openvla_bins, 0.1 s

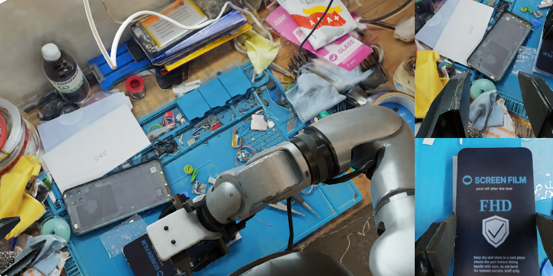R -48 160 653, -52 54 66, -50 -82 28, 71. L -237 126 563, 48 -40 78, 80 56 -21, 43. Camera 697, 0 -31 -95

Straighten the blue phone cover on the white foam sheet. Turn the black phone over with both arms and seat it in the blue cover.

128 128 128 128 128 128 160 128 128 128 128 128 128 133
